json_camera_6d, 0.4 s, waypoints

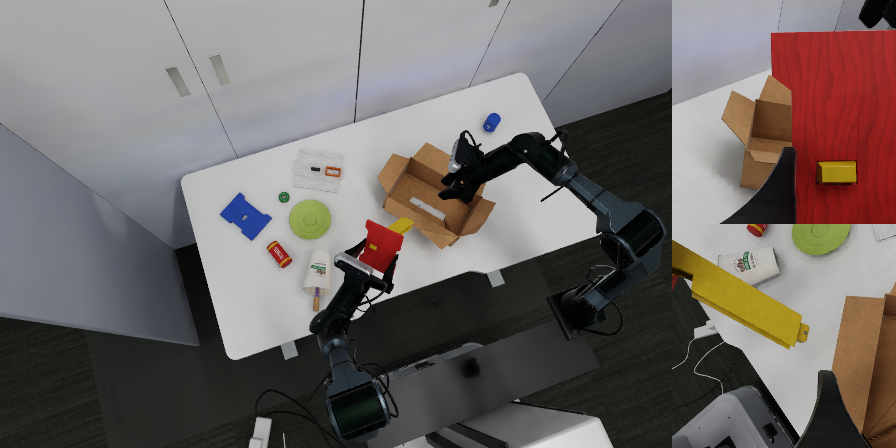R 260 -86 1168, -60 33 73, 26 -78 57, 40. L 99 65 1152, 52 -71 47, 85 41 -32, 77. Camera 1455, 0 -28 -96
{"right": {"position": [0.260, -0.086, 1.168], "rotation": [-0.758, -0.530, -0.380, 0.261, -0.781, 0.567], "gripper": 0.040}, "left": {"position": [0.099, 0.065, 1.152], "rotation": [-0.033, -0.570, -0.821, 0.851, 0.414, -0.322], "gripper": 0.077}}

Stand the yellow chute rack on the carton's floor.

{"right": {"position": [0.225, -0.113, 1.162], "rotation": [-0.561, -0.793, -0.236, 0.480, -0.545, 0.687], "gripper": 0.039}, "left": {"position": [0.030, 0.075, 1.167], "rotation": [-0.306, -0.557, -0.772, 0.902, 0.090, -0.422], "gripper": 0.036}}
